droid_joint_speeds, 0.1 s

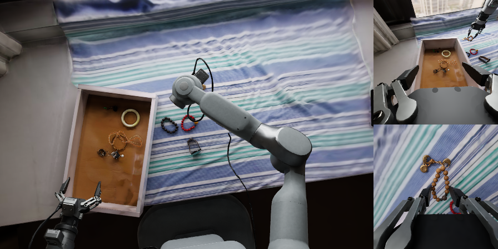R joints -2 71 -49 65 147 7 76, 568 -78 65, 10 -5 -99, -75 -66 -5, 45. L joints 119 -73 -71 -135 -24 28 35, 298 326 243, 77 -23 -59, -27 -96 1, 100. Camera 337 -35 1328, 8 -1 -100, -15 -99 0

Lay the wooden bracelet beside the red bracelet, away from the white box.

[-0.06, -0.72, -0.22, 0.94, -0.13, -0.77, -0.18, 1.00, 0.00, 0.00, 0.00, 0.00, 0.00, 0.00, 0.00, 0.00]
